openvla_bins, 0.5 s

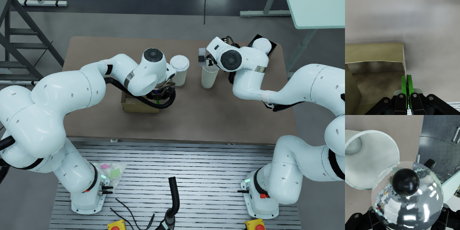R 239 -282 1201, 11 -28 95, -11 -96 -27, 73. L -67 -67 1227, -1 43 90, 100 3 -1, 4. Camera 1164, 0 -43 -90

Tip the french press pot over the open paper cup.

129 127 129 127 129 128 158 143 129 127 128 128 128 13
